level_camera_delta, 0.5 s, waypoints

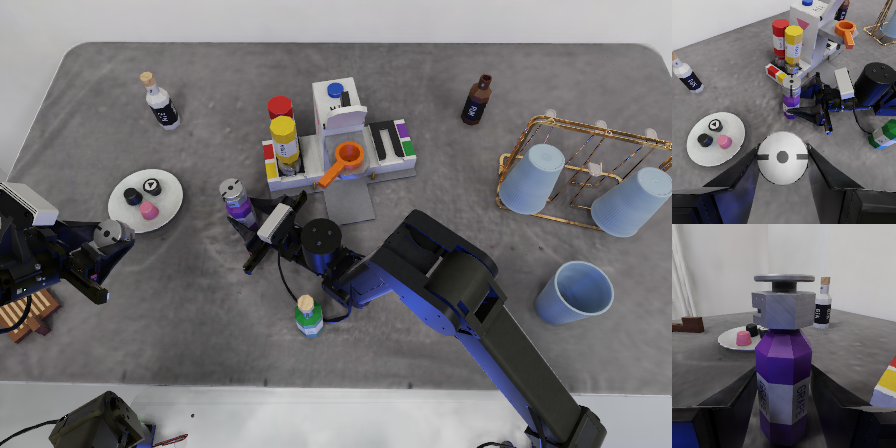R -176 676 373, -84 2 54, 54 0 84, 41. L -292 502 240, 46 62 64, 82 -1 -57, 39. Camera 726, -1 89 46, 100 1 0

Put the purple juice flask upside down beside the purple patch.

R582415448452511537459 L500500500500500500461
